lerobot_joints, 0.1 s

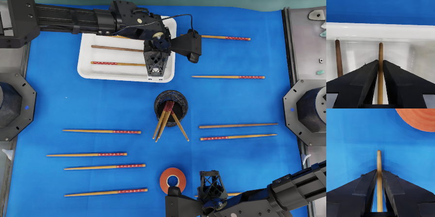R joints 35 25 13 1 51 32, -246 -133 12, 0 0 -100, 100 6 0, 4. L joints 18 34 -4 0 60 19, 152 18 15, 0 1 -100, -100 1 0, 3. Camera -133 2 665, 21 -1 -98, 2 -100 2
{"right_j1.pos": 35.5, "right_j2.pos": 25.0, "right_j3.pos": 13.5, "right_j4.pos": 1.1, "right_j5.pos": 51.1, "right_j6.pos": 31.9, "right_grip.pos": 6, "left_j1.pos": 18.0, "left_j2.pos": 33.9, "left_j3.pos": -4.1, "left_j4.pos": -0.2, "left_j5.pos": 59.6, "left_j6.pos": 19.1, "left_grip.pos": 5}

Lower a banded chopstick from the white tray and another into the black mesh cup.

{"right_j1.pos": 35.5, "right_j2.pos": 24.3, "right_j3.pos": 13.1, "right_j4.pos": 1.1, "right_j5.pos": 52.0, "right_j6.pos": 32.0, "right_grip.pos": 0, "left_j1.pos": 18.0, "left_j2.pos": 33.2, "left_j3.pos": -4.3, "left_j4.pos": -0.1, "left_j5.pos": 60.3, "left_j6.pos": 19.2, "left_grip.pos": 0}
